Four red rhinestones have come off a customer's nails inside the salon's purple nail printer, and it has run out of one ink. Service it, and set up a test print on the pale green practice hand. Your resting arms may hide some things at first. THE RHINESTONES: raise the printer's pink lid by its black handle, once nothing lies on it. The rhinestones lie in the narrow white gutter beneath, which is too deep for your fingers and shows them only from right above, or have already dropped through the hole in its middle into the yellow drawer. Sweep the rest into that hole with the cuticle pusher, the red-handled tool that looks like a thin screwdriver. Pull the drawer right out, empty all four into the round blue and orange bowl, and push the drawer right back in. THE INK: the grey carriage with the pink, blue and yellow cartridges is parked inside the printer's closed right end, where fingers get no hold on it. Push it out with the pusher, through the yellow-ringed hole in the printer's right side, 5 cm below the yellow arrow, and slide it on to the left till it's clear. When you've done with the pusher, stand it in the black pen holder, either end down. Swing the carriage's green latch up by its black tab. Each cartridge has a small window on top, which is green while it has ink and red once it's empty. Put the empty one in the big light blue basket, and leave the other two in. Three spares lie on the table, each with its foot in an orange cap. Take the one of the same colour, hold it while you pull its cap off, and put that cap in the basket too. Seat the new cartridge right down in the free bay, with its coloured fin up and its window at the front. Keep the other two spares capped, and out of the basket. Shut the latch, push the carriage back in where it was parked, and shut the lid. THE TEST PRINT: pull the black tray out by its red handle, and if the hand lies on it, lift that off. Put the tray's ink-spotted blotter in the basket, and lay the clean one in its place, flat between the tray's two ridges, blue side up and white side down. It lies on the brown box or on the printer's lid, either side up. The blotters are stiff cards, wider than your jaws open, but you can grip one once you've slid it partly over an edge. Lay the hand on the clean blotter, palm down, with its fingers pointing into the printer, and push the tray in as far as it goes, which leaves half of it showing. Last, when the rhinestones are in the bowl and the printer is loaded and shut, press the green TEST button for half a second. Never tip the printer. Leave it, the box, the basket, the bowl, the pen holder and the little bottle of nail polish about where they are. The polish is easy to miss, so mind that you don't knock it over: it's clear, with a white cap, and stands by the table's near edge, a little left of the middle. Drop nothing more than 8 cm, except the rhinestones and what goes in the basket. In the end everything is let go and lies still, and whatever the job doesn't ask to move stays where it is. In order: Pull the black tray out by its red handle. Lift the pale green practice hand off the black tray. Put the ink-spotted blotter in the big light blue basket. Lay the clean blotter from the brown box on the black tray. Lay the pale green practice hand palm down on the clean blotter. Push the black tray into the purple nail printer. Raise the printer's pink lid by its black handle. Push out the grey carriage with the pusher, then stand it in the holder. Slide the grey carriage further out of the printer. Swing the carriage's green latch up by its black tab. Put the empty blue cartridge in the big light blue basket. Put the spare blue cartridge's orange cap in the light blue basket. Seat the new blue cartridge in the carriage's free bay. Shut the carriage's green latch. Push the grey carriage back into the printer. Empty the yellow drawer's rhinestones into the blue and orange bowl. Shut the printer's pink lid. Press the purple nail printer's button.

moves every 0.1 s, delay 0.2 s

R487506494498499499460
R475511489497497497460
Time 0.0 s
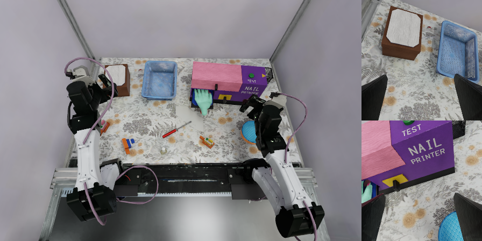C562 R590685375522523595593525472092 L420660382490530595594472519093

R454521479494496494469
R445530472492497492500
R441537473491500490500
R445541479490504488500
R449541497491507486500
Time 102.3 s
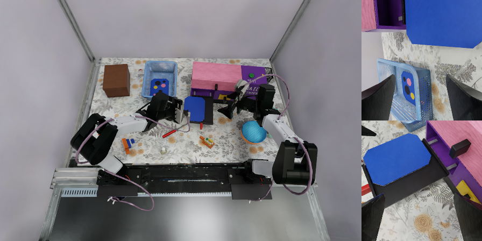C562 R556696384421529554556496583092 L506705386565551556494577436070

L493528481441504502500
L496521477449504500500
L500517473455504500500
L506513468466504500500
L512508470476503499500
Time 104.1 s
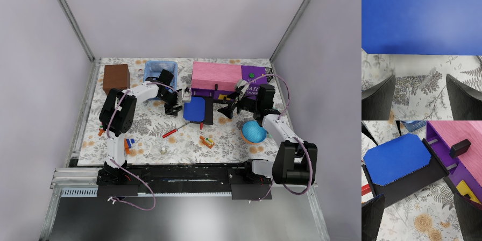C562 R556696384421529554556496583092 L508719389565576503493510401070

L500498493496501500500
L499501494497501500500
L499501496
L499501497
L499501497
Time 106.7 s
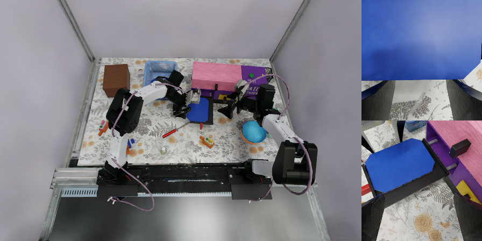C562 R556696384421529554556496583092 L519717384567574494489503401070

L510500508504497501500
L509500508504497501500
L508500507504497501500
L509500507504497501500
L507500508504497501500
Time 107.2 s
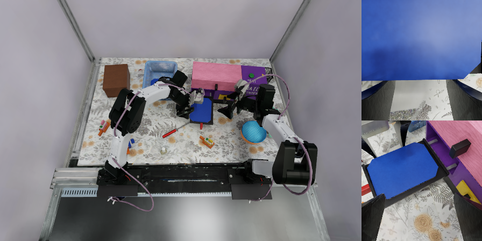C562 R556696384421529554556496583092 L523717384567574494489502401070

L507500508504497501500
L506499507504498500500
L506499507504498500500
L506498506504499500500
L506499506504499500500
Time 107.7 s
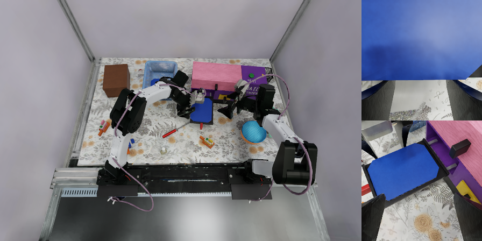C562 R556696384421529554556496583092 L523718384566575495491502400070

L506498506504499500500
L506498506504499500500
L506498506504499500500
L506498506504499499500
L506498505504499499500
L506498505504499499500
L506498505504500499500
L506498505504500499500
L506498505504500499500
R514502498497507499500 L497490501504499499500
R528505495494513498500 L488482496504499499500
R551509489489525496500 L475472492504497499500
R566514483483532495500 L462462488505494499500
R575519479479538494500 L444452490507482496500
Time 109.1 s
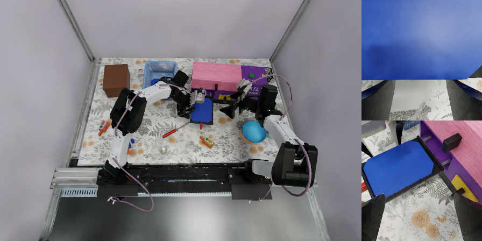C562 R561696385426530560562497579092 L523718384566575495491501400070

R579524476476540495500 L428450496508469494500
R579525475474541495500 L418453501508457493500
R580522475475541496500 L419453508509451492500
R581516477476541495500 L422455511509449491500
R583512478477542494500 L421458511508448491500
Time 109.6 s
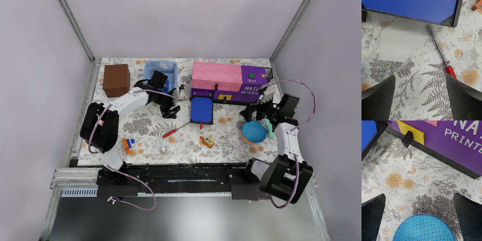C562 R592702378463549579591503541092 L501702378568571517518507402070

R581513478478541494500 L419461510507447491500
R579513478479541494500 L417463508506446491500
R563520487483532495500 L417465506506446491500
R548526497488524496500 L416468504505447491500
R529527505493514497500 L423475502503451492500
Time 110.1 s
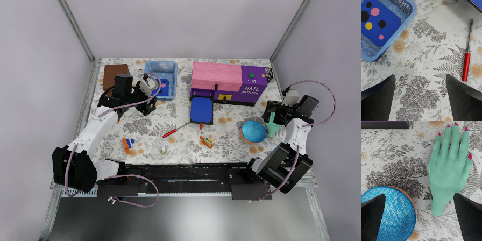C562 R622707369506570571600500491092 L470682381552559562571511430070

R520521511499509496500 L429482499501456493500
R513511510502505496500 L445489498499465494500
R508505508502503497500 L455491499500472495500
R505500507502502498500 L470491500501481497500
R503500506 L480490501503487499500
